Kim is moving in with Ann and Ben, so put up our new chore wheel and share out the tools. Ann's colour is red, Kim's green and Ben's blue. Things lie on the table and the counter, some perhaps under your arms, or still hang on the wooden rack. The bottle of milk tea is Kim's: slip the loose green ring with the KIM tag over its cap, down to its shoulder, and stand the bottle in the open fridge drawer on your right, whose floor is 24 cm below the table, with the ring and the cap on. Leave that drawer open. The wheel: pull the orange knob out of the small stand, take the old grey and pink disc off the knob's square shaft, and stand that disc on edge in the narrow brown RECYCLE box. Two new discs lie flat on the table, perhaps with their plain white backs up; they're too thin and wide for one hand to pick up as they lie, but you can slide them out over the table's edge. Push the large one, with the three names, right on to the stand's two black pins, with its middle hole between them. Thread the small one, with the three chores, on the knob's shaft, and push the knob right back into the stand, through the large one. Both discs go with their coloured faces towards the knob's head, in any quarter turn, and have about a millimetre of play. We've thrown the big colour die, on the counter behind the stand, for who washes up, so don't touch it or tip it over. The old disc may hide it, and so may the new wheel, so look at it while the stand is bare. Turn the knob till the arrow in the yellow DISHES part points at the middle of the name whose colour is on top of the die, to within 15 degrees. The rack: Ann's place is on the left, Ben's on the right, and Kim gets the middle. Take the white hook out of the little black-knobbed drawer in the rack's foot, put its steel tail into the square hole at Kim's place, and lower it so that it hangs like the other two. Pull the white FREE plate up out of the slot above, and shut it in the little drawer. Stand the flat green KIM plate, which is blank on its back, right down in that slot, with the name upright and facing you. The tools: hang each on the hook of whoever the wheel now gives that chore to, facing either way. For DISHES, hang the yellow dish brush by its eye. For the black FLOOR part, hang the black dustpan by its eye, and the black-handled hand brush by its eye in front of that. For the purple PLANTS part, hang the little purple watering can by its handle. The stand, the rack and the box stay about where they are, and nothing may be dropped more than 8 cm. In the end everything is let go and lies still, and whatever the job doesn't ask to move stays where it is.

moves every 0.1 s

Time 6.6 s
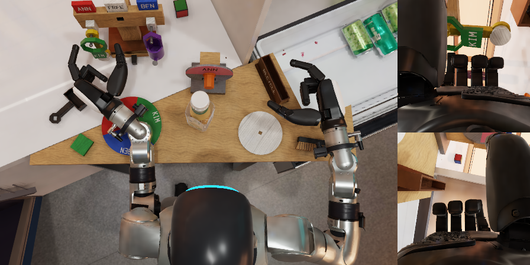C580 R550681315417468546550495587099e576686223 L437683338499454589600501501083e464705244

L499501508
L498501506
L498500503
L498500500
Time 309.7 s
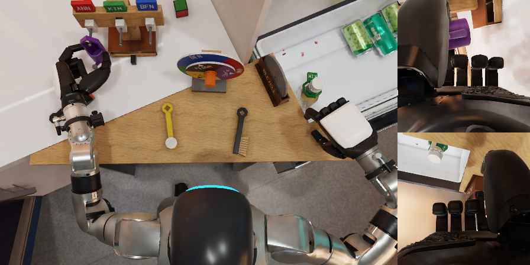C580 R569698293442580515451452572035e582675221 L435690339549497587587501451041e437692239

L503500504
L503499502
L503498502
L503498502
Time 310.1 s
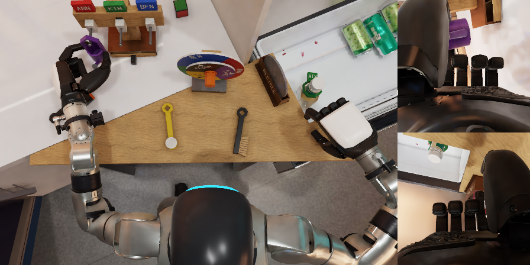C580 R569698293442580515451452572035e582675221 L435690340549497587587501451041e437692240

L504498501
L503498501
L502499501
hold
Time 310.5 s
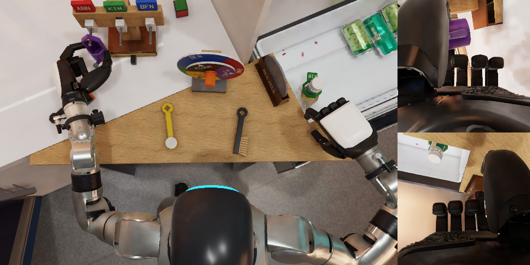C580 R569698293442580515451452572035e582675221 L436690340550497586587501450041e437692240

hold
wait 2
L500502502
L500504504
L500507503
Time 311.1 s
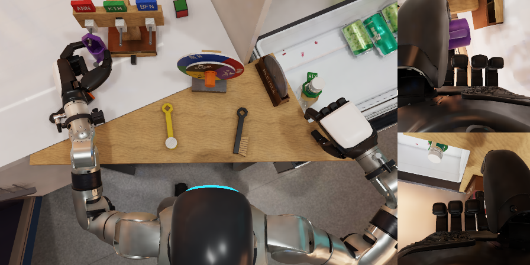C580 R569698293442580515451452572035e582675221 L435690341550497586587502450041e437692241

L500509501
L501508500
L500506499
L500505499
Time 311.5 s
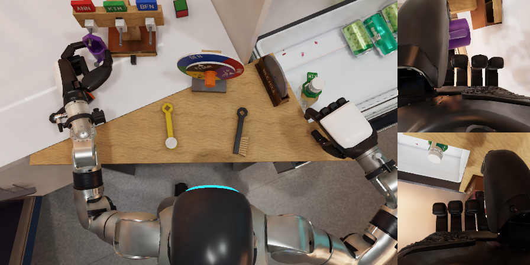C580 R569698293442580515451452572035e582675221 L435691341550497586586502450041e438693241

L501504499
L501504499
L501504499
L500503499
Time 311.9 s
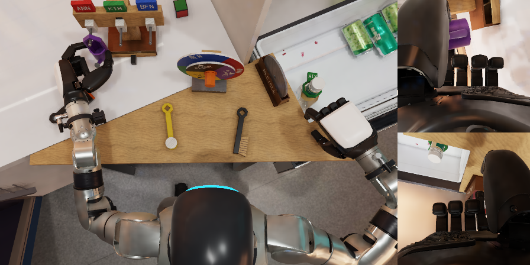C580 R569698293442580515451452572035e582675221 L436692341550497586586502450041e438693241

hold
hold
hold
L500500500500500500531
L500500500500500500531
